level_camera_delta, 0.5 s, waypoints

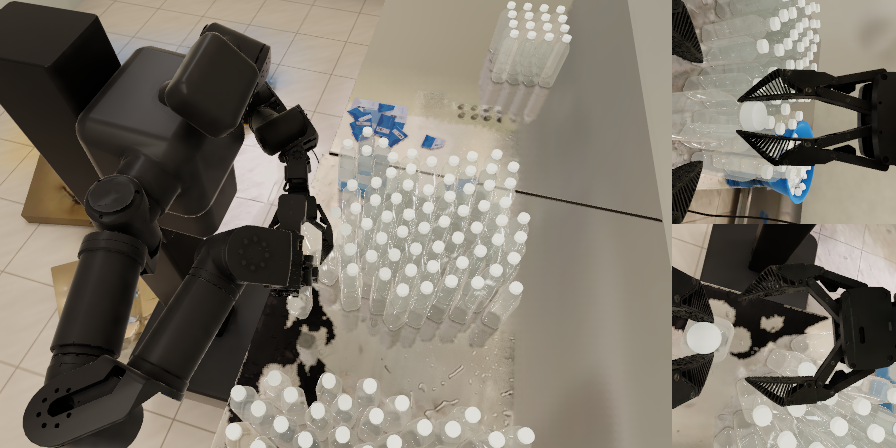R -81 847 426, 0 93 38, 100 2 -5, 29. L -78 877 455, 3 34 -94, -100 0 -4, 86. Camera 1148, 0 84 55, 100 0 0

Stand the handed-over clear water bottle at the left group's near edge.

R503475536499493498471 L500500500500500500499
